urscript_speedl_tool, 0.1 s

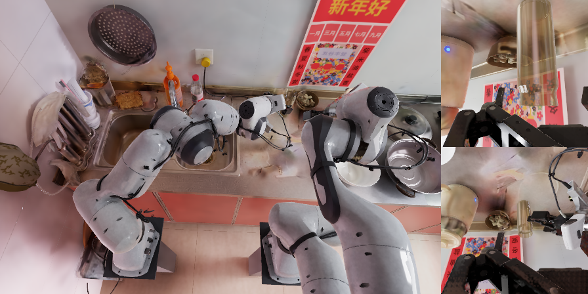R 363 707 510, 3 87 49, -100 1 4, 88. L 327 956 793, 61 54 58, -69 1 72, 88. Camera 1112, 2 87 49, 100 -2 0

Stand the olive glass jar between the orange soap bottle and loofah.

speedl(in_tool([0.000, 0.000, 0.000, 0.00, 0.00, 0.00]), a=5) # right
rq_move(0) # right
speedl(in_tool([0.000, 0.011, 0.138, 0.00, 0.00, 0.00]), a=5) # left
rq_move(0) # left
